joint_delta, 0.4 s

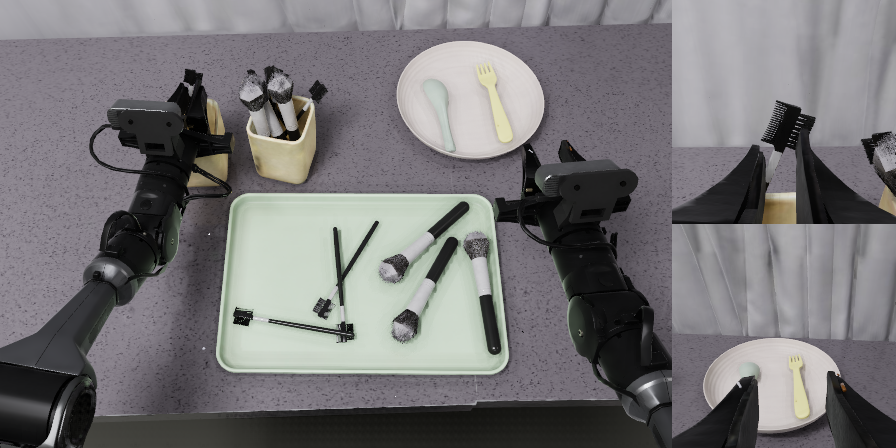R joints 8 83 -53 4 -16 -2, 454 -234 194, 98 11 -16, 11 -99 -2, 36. L joints -10 113 -77 -4 -30 0, 585 201 140, 99 -12 -4, -12 -99 5, 21. Camera 8 -2 857, 47 1 -88, 1 -100 -1

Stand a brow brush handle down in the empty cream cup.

R500500500500500500501 L498492515502493499501
